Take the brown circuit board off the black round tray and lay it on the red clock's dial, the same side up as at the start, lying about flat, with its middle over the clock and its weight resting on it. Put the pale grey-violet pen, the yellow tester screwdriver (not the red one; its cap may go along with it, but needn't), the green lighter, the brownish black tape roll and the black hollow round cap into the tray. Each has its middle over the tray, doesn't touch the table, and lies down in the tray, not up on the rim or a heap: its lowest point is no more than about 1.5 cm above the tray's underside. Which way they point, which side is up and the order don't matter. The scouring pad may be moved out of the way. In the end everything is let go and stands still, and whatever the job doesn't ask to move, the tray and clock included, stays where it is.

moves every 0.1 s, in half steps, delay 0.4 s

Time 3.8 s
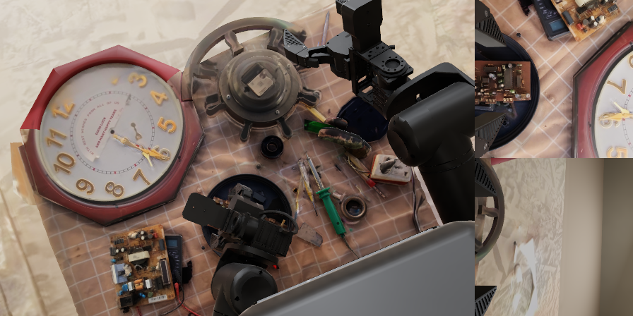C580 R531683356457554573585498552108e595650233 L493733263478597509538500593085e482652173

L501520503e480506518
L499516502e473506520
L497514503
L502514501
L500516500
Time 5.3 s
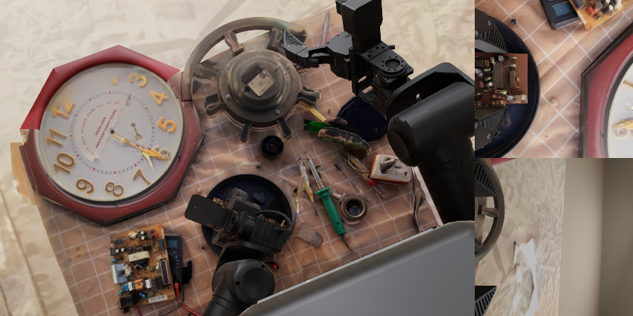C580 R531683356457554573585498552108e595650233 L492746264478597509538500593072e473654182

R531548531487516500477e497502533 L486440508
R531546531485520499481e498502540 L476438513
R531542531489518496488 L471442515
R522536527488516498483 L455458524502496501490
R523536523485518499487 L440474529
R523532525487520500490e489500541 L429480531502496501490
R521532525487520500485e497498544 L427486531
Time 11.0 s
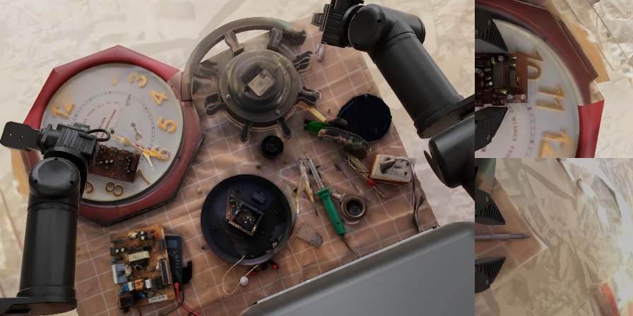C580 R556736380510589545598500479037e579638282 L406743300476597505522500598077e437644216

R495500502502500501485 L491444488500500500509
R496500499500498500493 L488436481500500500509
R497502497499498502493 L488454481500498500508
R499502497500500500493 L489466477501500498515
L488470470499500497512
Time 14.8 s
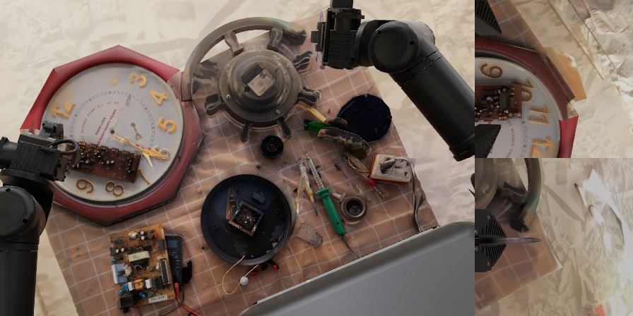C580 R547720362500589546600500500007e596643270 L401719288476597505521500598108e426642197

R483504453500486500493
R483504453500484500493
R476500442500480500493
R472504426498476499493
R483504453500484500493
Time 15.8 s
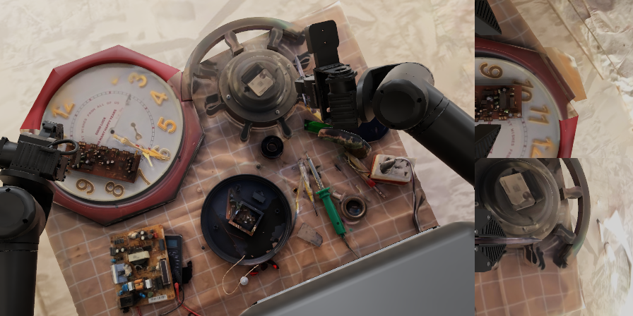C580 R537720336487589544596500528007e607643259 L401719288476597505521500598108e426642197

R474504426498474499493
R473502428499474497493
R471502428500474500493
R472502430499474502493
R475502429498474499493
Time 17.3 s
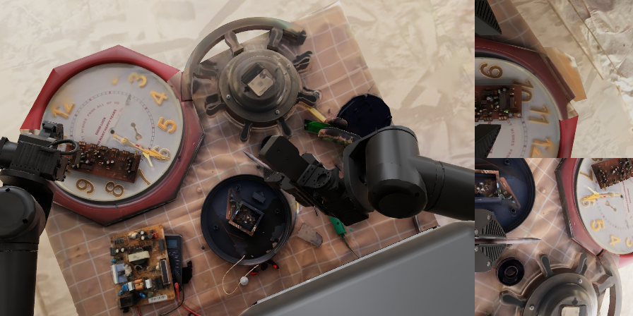C580 R516721286463589527559500581007e616640254 L401719288476597505521500598108e426642197

R478498456499486502493
R474498444500484500493
R470500425497480501493
R478498456499486502493
R481510459500488500493
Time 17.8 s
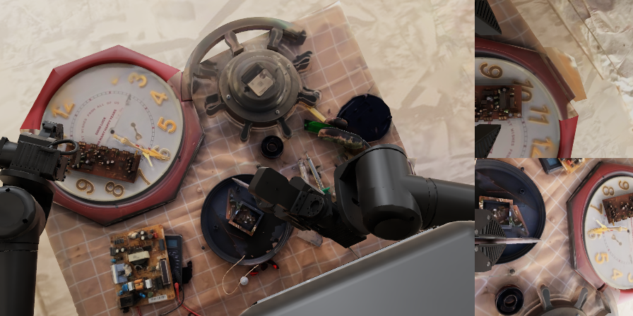C580 R511721274460589521546500589007e614641253 L401719288476597505521500598108e426642197

R476522449502486501493
R474530431497482501493
R481546448498482499493
R485554471500486500493
R492550482500490500493
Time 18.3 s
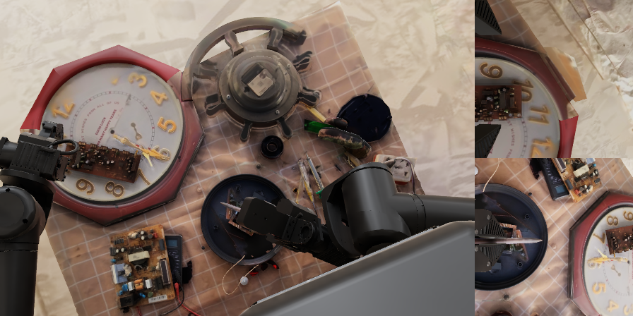C580 R506722261457589517535499594007e611643252 L401719288476597505521500598108e426642197

R495540485500492500493
R495522490
R498520495
R496520499
R498522499500498500493
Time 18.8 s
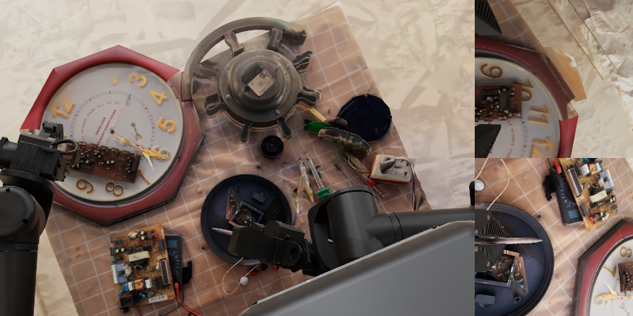C580 R502734252456589510523500597007e607645253 L401719288476597505521500598108e426642197

R497518497
R498514499
R499514497
R496514499
R497514497500498500493
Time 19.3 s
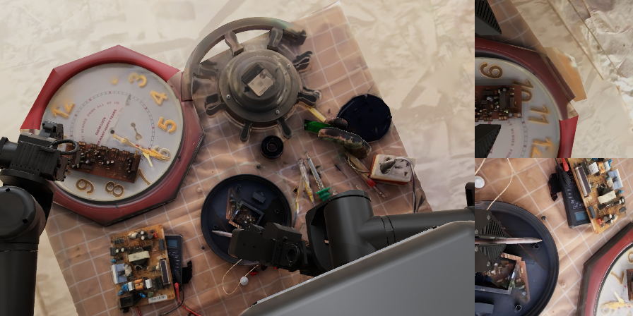C580 R502739251456589510521500598007e605645253 L401719288476597505521500598108e426642197

R496508499
hold
hold
hold
hold
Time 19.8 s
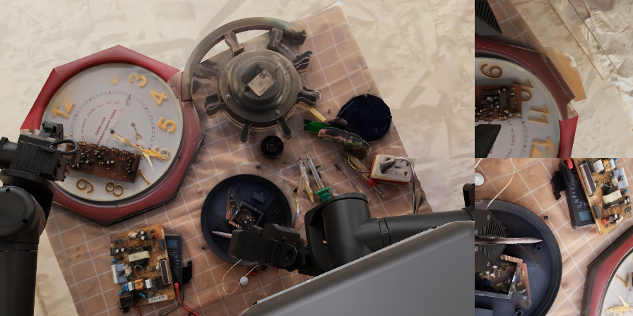C580 R502743251455589509521500598007e604646253 L401719288476597505521500598108e426642197

R501500498500500500514
R499500496500500500509
R499496496500500500506
R501494496
R504468499
R508442503498504499500
R522444521496518499509
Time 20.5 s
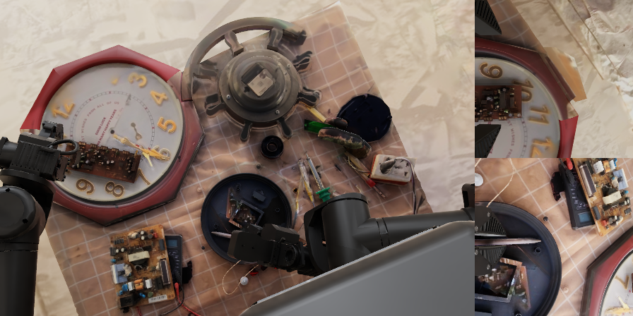C580 R501743250455589509520500598014e604646253 L401719288476597505521500598108e426642197

R540458536495530496509
R535480526497522497507
R532490524496524499510
R541496528493534495508
R546500536494538493513
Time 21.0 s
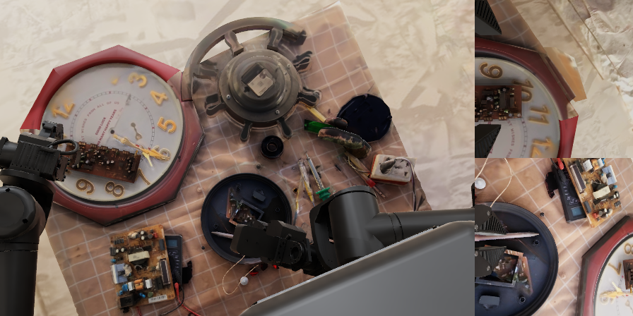C580 R505734254458590512529501596018e608644252 L401719288476597505521500598108e426642197

R541500532493538495509
R538500529493538495512e508498450
R538502531495538496509e504500448
R539502527493540495512
R541504528493540495509
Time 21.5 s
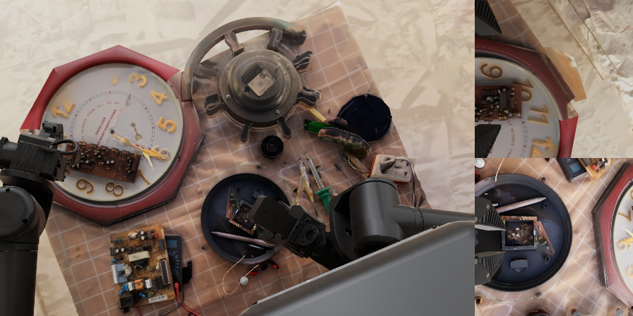C580 R516732262466592519554502584032e613643245 L401719288476597505521500598108e426642197

R541504532495538496506
R543506533493538495500
R543504533493536495500
R540502532495532496500
R532502524497524497500
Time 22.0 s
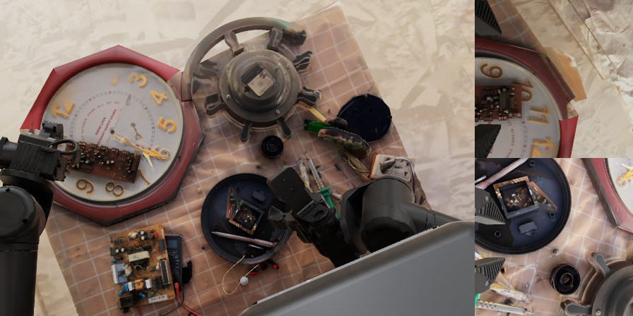C580 R526733271478594525579502561047e614643234 L401719288476597505521500598108e426642197

R525504520498518499500
R520502516498514499500
R519502511498510499500
R514500509498508499500
R512502507498508499500
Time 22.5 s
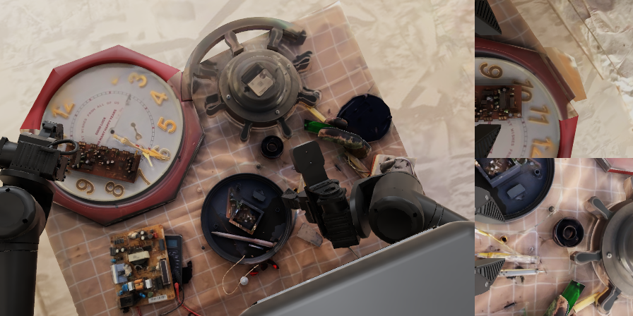C580 R535734279489596526592501538048e612643229 L401719288476597505521500598108e426642197

R510500508498508499500
R510500508498506499500
R512500509498506499500
R509500505
hold
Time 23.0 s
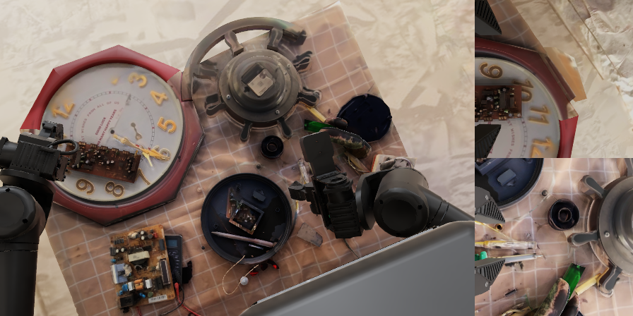C580 R540734282492596526595500530048e612643229 L401719288476597505521500598108e426642197

hold
hold
hold
R494512504503500491472
R488522509507500481472
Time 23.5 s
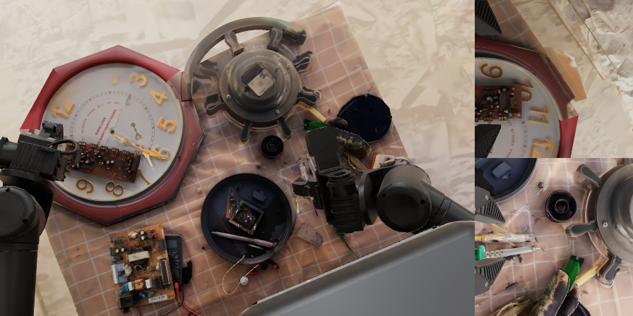C580 R541734284493597525596500527048e611643229 L401719288476597505521500598108e426642197

R481528506505498481478
R486528503504498484491
R490524505505498487500
R493520502503498492500
R495516502e501502522
R499514504e507500522
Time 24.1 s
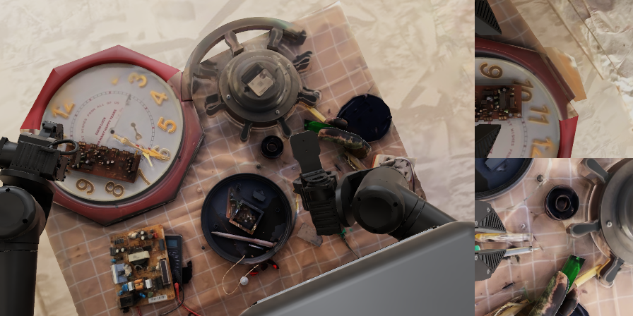C580 R541739285505596528595487527022e605646230 L401719288476597505521500598108e426642197

R501514504
R497514501
R497512501
R497506501499500502479
R497502501499500502479
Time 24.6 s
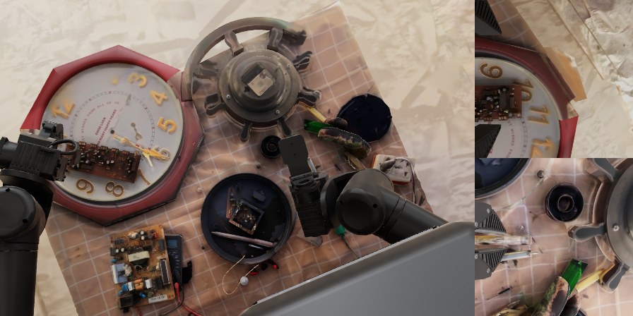C580 R540744285509595530594482527021e601648233 L401719288476597505521500598108e426642197

R499500504502500501486e506498513
R499500504502500501490e506498513
R501500503500498500490
R500500500500500500490
hold
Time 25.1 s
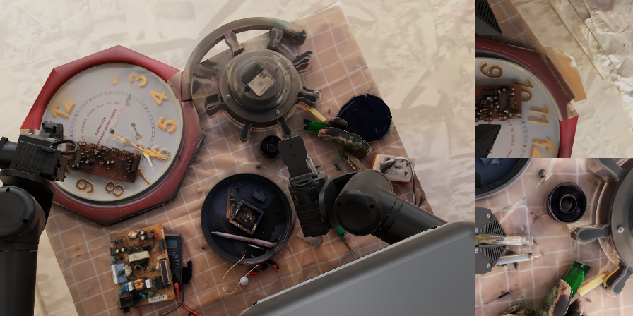C580 R540745285509595529595483527010e601648233 L401719288476597505521500598108e426642197

hold
hold
hold
hold
hold
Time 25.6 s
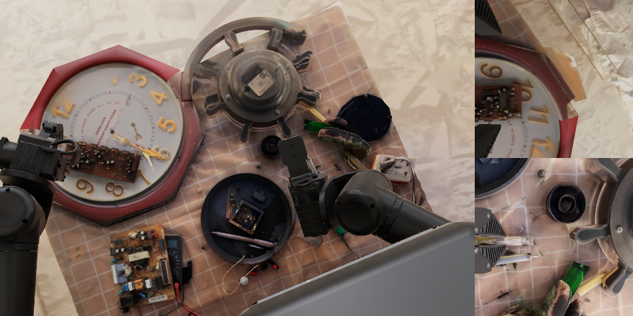C580 R540745285509595530595483528010e602648235 L401719288476597505521500598108e426642197

R500476500
R498452499
R479436482499488502490
R461430462497478503490
R448452451496468505490
R446476450495464507490
R450490452496462505490
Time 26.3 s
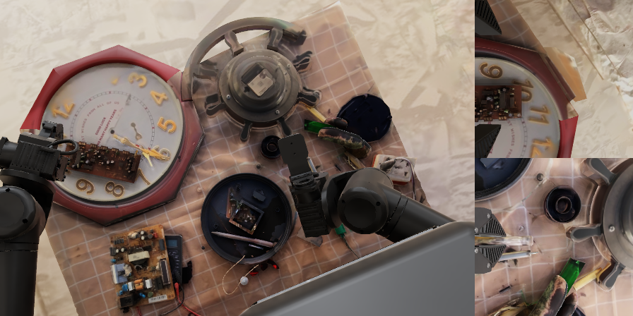C580 R539739284509595530594482529010e603647235 L401719288476597505521500598108e426642197

R450494456496462505490
R453498459496462505490
R456498463496462505490
R456498463496462505490
R456496463496462505490
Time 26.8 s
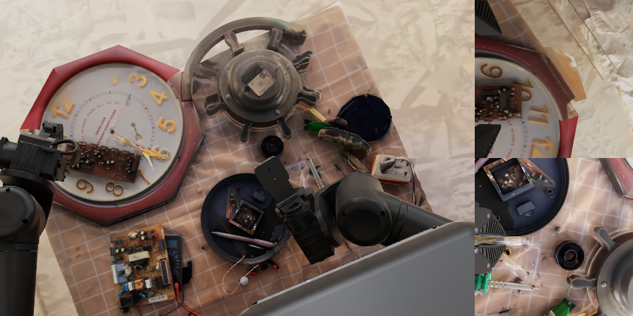C580 R527731272497596527582487555010e604647237 L401719288476597505521500598108e426642197

R457498461496462505490
R454498462496462505490
R453502459497462503490
R451504459496462505490
R452514457496466505490
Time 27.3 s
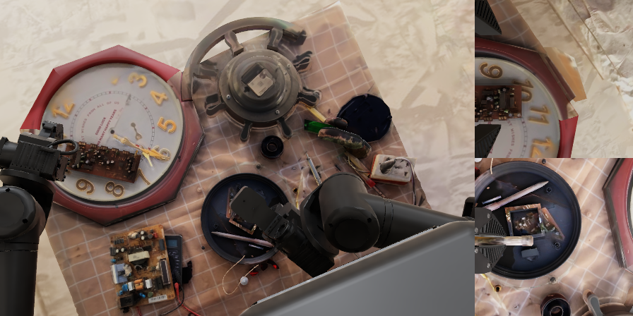C580 R516731262485597519559494580010e601648244 L401719288476597505521500598108e426642197

R461522467499472504490
R469522469499478502490
R477514481499486502490
R484516490499492502490
R492522497
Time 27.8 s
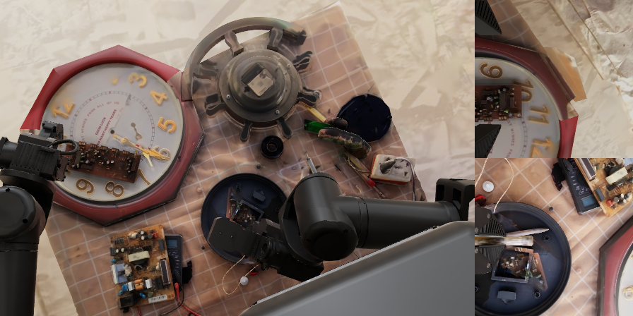C580 R505733251477597509531499595010e594649252 L401719288476597505521500598108e426642197

R497522497
R498518495500496500490
R497514497
R494512498
R495514496
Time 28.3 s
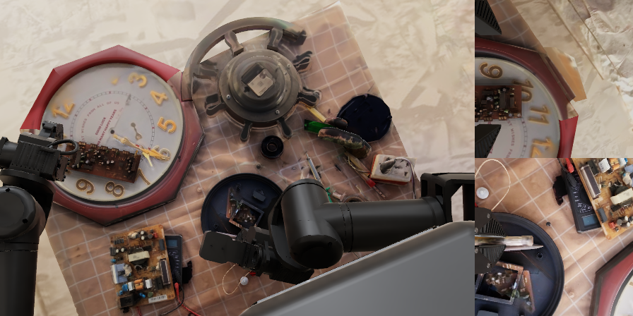C580 R501738248475597506523499597010e590649256 L401719288476597505521500598108e426642197

R495514496497498501490
R497508497
hold
hold
hold
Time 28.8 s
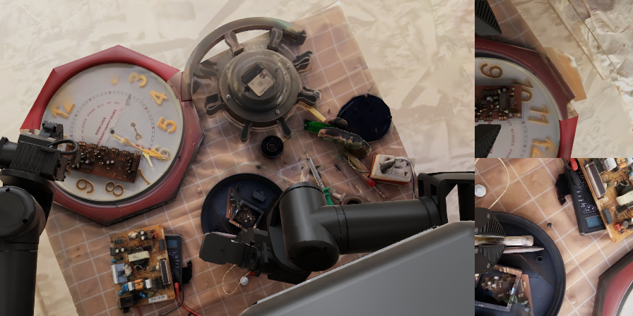C580 R500742247475597506521500598010e589649256 L401719288476597505521500598108e426642197

hold
R501500503500500500514
R501500504500500500510
R501496504500500500508
R499494502
R509468505
R517444506
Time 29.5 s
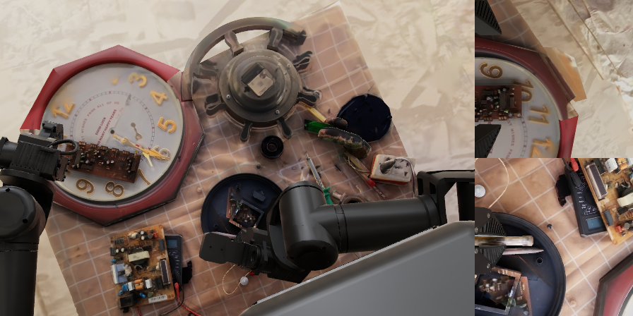C580 R500743247474597505520500598014e589649257 L401719288476597505521500598108e426642197

R538454514500500500516
R558474517501500498516
R573484522501498496512
R545490512498498499505
R546498515499500497520
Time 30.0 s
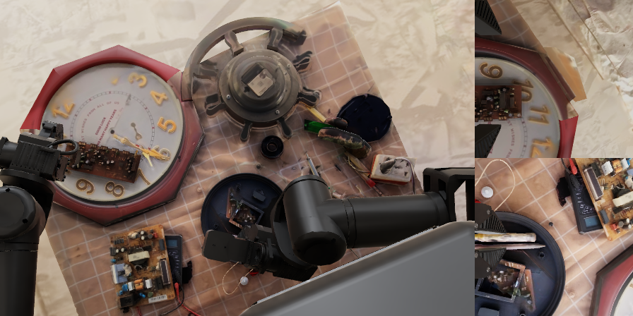C580 R503736248474597505520500598020e592648258 L401719288476597505521500598108e426642197

R558500517501500498519
R571502522499498497514
R549502512499498497506
R548502515501500498520
R558502517501498498519
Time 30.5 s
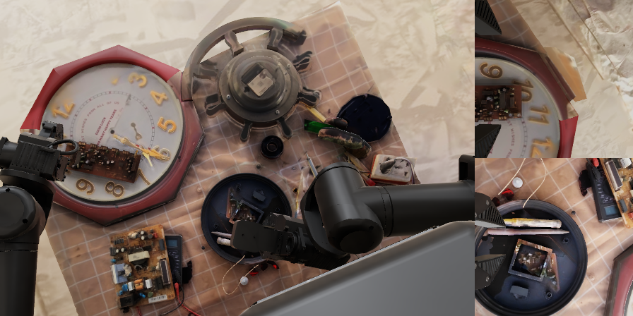C580 R516733253476597505519500598042e604643261 L401719288476597505521500598108e426642197

R575504521499498496514
R547502511499498497506
R548502513501498496512
R559502513499498497511
R573504521499498496508
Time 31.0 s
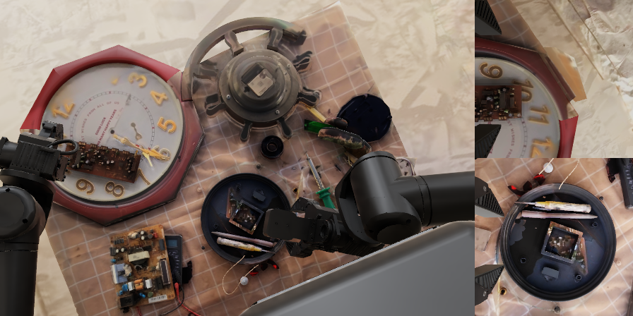C580 R531734258478597504518500598067e616636265 L401719288476597505521500598108e426642197

R551502512
R549502512
R559502513498498499500
R570504517
R549502512e525472496
